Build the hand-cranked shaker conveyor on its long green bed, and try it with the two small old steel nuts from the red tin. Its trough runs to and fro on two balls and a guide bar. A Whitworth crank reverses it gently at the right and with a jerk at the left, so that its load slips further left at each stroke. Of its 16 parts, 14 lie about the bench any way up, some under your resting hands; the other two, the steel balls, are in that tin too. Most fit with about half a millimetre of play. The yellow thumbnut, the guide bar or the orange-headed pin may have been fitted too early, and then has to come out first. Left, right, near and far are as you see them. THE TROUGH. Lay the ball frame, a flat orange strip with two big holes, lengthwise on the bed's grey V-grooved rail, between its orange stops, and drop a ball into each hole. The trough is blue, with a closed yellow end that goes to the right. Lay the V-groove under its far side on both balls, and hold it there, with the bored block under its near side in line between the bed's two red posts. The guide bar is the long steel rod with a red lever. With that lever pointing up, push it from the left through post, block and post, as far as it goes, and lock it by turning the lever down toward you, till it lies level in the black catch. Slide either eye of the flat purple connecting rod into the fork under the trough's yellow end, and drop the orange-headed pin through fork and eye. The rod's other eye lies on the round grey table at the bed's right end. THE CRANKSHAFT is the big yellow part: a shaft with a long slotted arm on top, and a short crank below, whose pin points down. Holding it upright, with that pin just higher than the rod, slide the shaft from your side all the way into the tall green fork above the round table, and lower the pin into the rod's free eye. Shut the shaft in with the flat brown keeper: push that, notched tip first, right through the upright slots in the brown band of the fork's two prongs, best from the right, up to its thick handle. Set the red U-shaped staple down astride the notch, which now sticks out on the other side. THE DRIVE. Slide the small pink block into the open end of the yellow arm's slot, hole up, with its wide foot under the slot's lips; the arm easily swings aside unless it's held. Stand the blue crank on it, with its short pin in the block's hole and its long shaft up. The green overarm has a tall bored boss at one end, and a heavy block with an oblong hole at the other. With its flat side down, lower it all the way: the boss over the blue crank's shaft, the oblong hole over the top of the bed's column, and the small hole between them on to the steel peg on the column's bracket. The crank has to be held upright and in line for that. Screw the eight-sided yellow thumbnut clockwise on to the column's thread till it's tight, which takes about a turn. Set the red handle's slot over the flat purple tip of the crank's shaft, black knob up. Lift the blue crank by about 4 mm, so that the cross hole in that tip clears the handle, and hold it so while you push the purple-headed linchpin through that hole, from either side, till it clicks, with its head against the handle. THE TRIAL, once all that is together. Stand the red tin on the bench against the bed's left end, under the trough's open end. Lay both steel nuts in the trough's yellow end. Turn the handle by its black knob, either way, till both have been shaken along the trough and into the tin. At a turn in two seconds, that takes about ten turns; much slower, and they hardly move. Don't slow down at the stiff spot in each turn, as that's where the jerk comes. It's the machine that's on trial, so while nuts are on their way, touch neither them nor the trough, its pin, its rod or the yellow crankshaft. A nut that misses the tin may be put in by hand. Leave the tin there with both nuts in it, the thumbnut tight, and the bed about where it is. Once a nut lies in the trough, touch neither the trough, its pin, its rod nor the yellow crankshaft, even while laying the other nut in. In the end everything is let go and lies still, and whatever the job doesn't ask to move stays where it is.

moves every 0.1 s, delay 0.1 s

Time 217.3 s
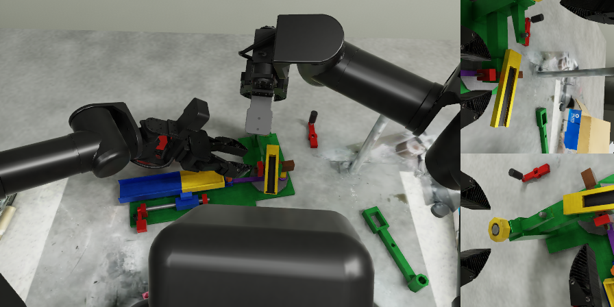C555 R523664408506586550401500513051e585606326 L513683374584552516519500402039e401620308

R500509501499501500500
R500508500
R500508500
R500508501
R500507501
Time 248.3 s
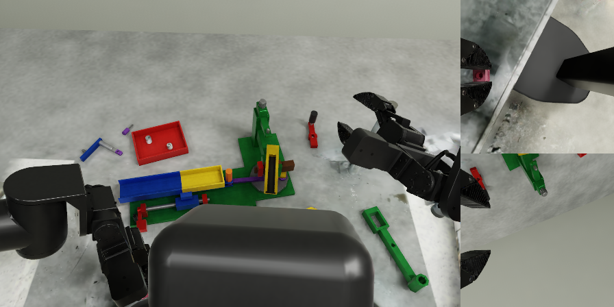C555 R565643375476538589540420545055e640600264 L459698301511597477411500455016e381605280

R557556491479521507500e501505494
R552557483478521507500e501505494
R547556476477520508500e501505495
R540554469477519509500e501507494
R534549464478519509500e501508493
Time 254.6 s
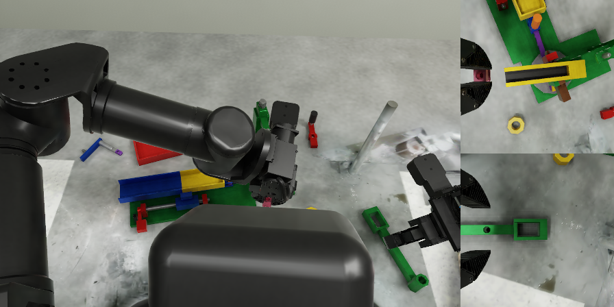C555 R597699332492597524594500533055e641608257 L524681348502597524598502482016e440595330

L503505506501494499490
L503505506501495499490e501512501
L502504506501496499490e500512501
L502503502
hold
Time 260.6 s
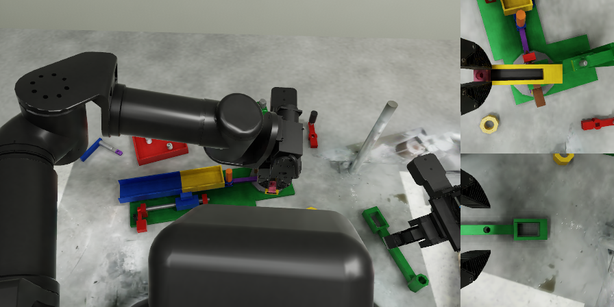C555 R597699332492597524594500533055e641608257 L527683359501597523600500494016e444601331

L499500503
L499500502
L499500502
L499500502
L499500502
L499500502
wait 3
L500500501500500500521
L500500501500500500521
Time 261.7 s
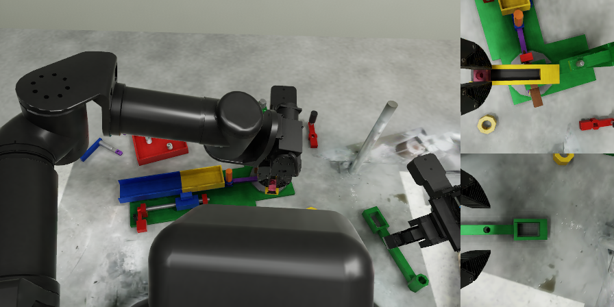C555 R597699332492597524594500533055e641608257 L527683360501597523600500494017e444601331

L500500500500500500517
L500500499500500500507
hold
hold
hold
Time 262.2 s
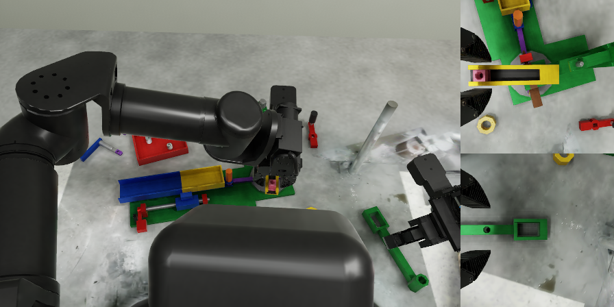C555 R597699332492597524594500533055e641608257 L527683360501597523600500494035e444600331

hold
L500493498
L501486496
L502476496
L502471496
L501468498
L501468499
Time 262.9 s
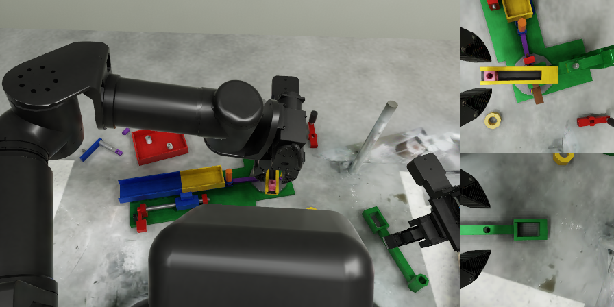C555 R597699332492597524594500533055e641608257 L526673358501597522600501494035e442596331

L502480501
L502492501
hold
hold
L491494503499507502500
L481488507499514505500
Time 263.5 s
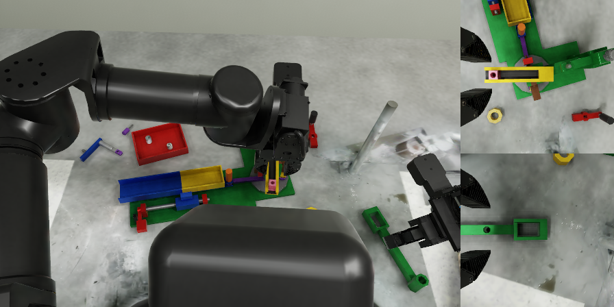C555 R597699332492597524594500533055e641608257 L526668357501598522600501491035e441593330

L472492515500514505500
L468500516499514504500
L472505513499511504500
L472505513499510504500e492490496
L470507513499513504500e493489496
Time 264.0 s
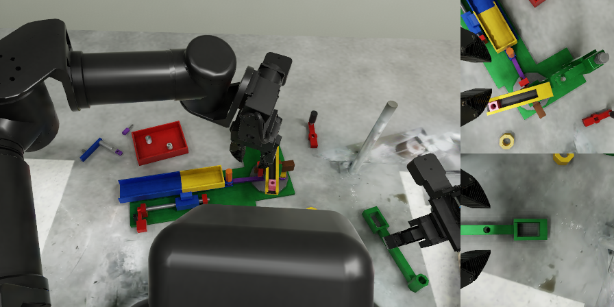C555 R597699332492597524594500533055e641608257 L512667363499598520593508464035e435590329

L469506515500510504500
L471507513499511504500
L469508513498514504500
L473507512499510503500
L473508511498510503500
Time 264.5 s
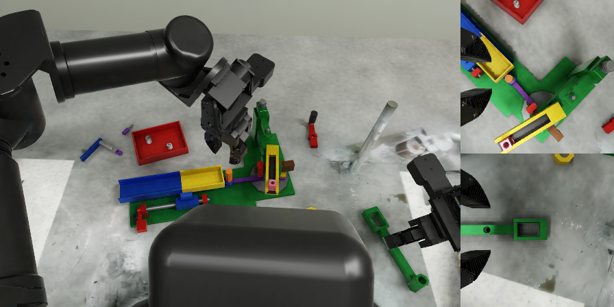C555 R597699332492597524594500533055e641608257 L498670370497598520583514446035e433588328

L471508511498514504500e499501500
L475507511499511503500e500500500
L475505510498511504500
L470506512498514504500
L478506509498510502500
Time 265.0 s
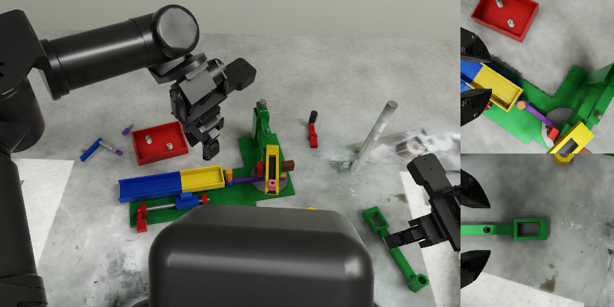C555 R597699332492597524594500533055e641608257 L484673376494598518567518428035e432590328

L479507507497510502500e494505499
L474509510497514503500e491499497
L476505509499512503500
L475504509499513503500
L471507510498515504500e486478491
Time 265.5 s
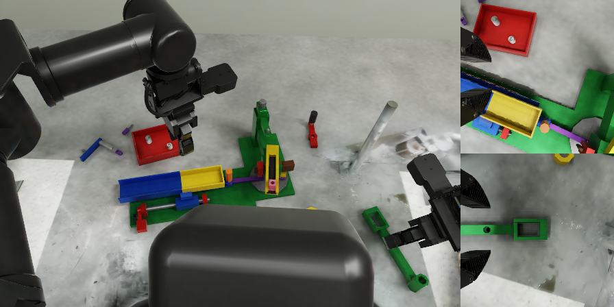C555 R597699332492597524594500533055e641608257 L472677381493598516550518415035e428592327

L476507507498513504500e492473492
L469505509498512505500
L467507512498514504500
L470507508498511504500
L471508507498511504500
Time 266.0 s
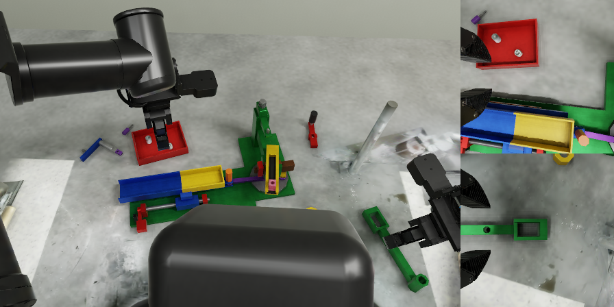C555 R597699332492597524594500533055e641608257 L458681387490599514526516405035e422583323

L470508511498515504500
L472507507498511504500
L472507508497510503500
L469507512497514503500
L469507510498510503500
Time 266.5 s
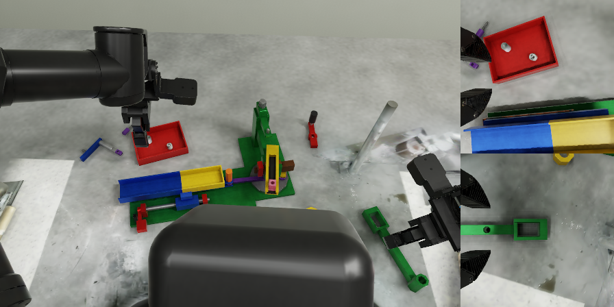C555 R597699332492597524594500533055e641608257 L447684392489599513503514401035e418582321

L471507508498510503500
L469507512497514503500
L470507510497510503500
L470509509497510503500
L469510510497513503500
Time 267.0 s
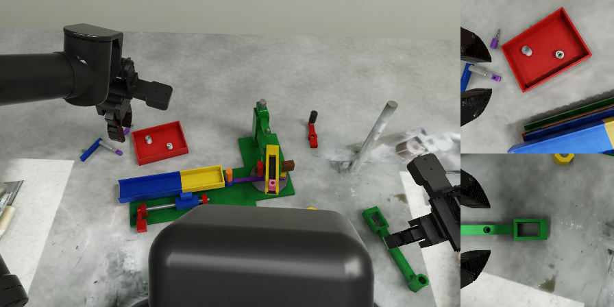C555 R597699332492597524594500533055e641608257 L433687398487598512481509402035e415584319

L469510509497510503500
L472511508497509503500
L476512508497510502500
L479512506498509502500
L483510505498507502500
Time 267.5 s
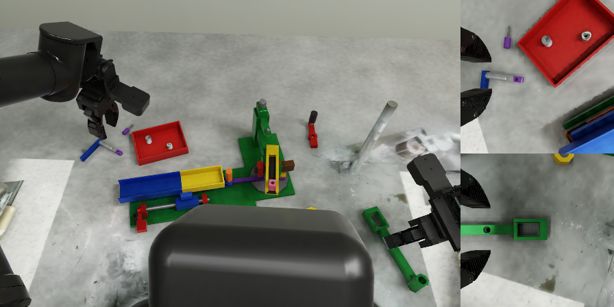C555 R597699332492597524594500533055e641608257 L420691403485598510462504408035e415590320

L490506503499504501500
L493507502499502501500
L495509502499503501500
L495510502499503501500
L496508502499502501500
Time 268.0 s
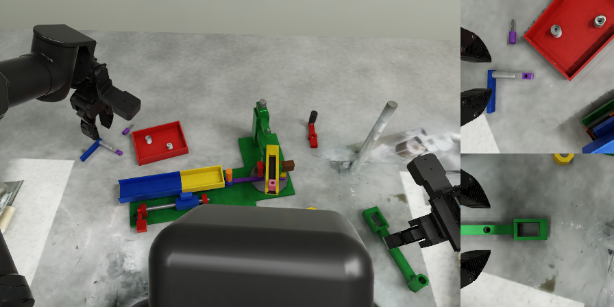C555 R597699332492597524594500533055e641608257 L415695404484598510455501411035e416594322

L496507501499502501500
L497507501499503501500
L497508502
L499505501
L500503500
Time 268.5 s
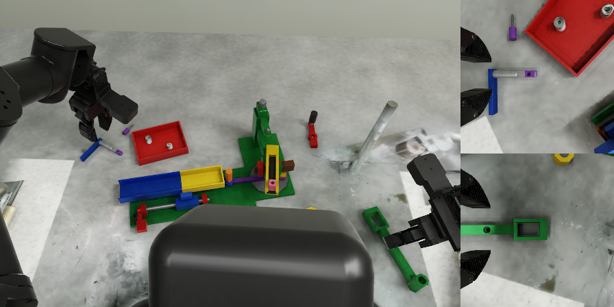C555 R597699332492597524594500533055e641608257 L413698405483598509452500412035e418598323

hold
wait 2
L503511499
L506521499
L504528498
L501528499500501500500
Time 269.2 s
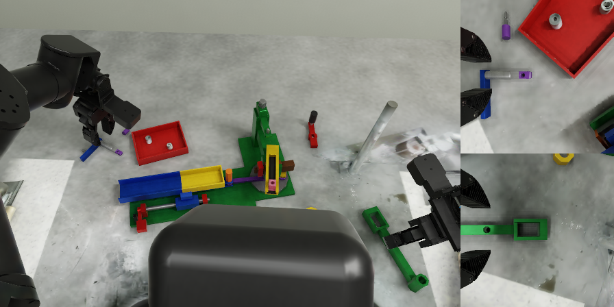C555 R597699332492597524594500533055e641608257 L414703405483598509452500412035e419601324

L499523499
L499518499
L500509501500500500471
L500503500499500500471
L500500500500500500478
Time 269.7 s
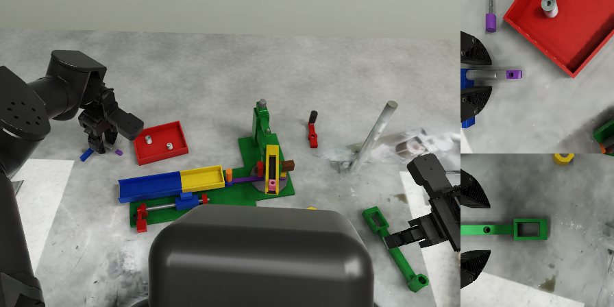C555 R597699332492597524594500533055e641608257 L414712405483598509451500413021e422607325

L501500500500500500493
L501500500500500500493
L500500500500500500493
L500492500
L500483500
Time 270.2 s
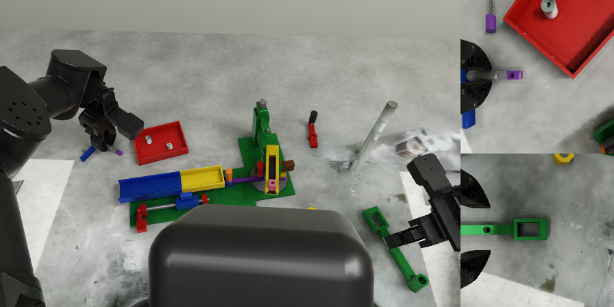C555 R597699332492597524594500533055e641608257 L414711405483598509451500413014e422607325

L499471501
L499466501
L499477502
L499491502
hold
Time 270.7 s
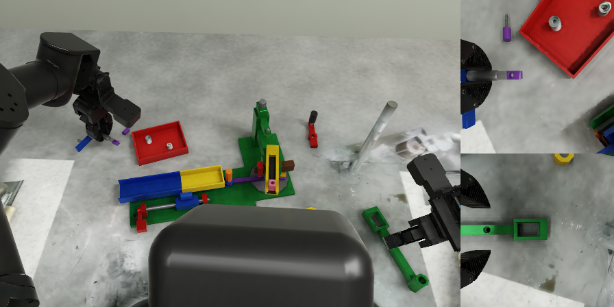C555 R597699332492597524594500533055e641608257 L414700405483598510451500413014e418599324

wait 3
L511493496498499494490
L523486494497499488490
L531482496498498486490
L533485494498498488490
L535488492498499488490
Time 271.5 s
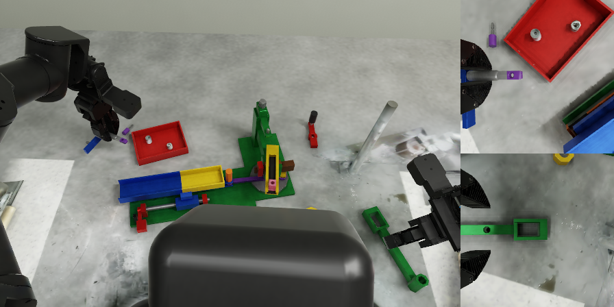C555 R597699332492597524594500533055e641608257 L425696401500600504453503412014e416597322

L536489492498499488490
L535488492497498488490
L536489492497498488490
L535489493497498488490
L535489491497499488490
